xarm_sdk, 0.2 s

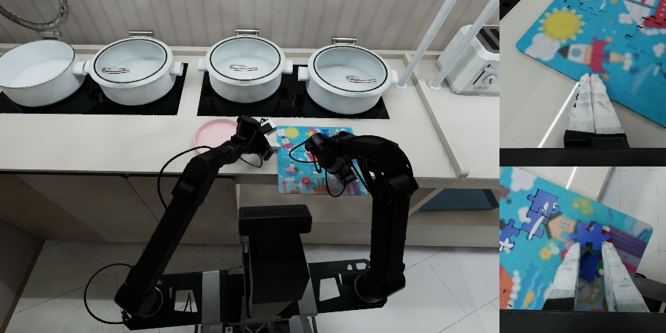R 340 -329 37, 18 -63 -75, -96 -29 1, 24. L 489 -102 15, 36 -79 -50, -91 -41 -1, 0. Camera -113 44 809, 54 -4 -84, -6 -100 0
right.set_servo_cartesian([340.0, -329.5, 36.6, 179.2, -41.3, -72.8])
right.set_gripper_position(208)
left.set_servo_cartesian([489.5, -101.8, 14.5, -179.1, -59.9, -66.6])
left.set_gripper_position(0)

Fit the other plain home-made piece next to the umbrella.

right.set_servo_cartesian([374.1, -319.6, 43.1, 180.5, -41.6, -59.1])
right.set_gripper_position(166)
left.set_servo_cartesian([489.5, -101.8, 14.5, -179.0, -60.0, -66.7])
